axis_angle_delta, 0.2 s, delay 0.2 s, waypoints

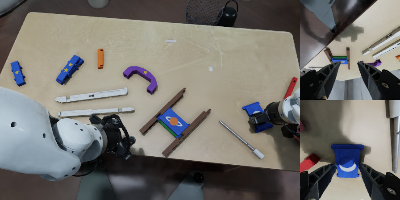R 512 -401 17, 22 12 -97, -49 87 0, 54. L 347 34 122, 43 -31 -85, 58 81 0, 43. Camera 181 -62 745, 41 7 -91, 17 -99 0

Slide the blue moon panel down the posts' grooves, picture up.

right position: 0.0 0.0 0.8; rotation: 0.57 -0.82 -0.01 0.7; gripper: 1.3
left position: 0.6 -1.5 -1.2; rotation: 0.88 -0.19 0.43 0.6; gripper: 4.5
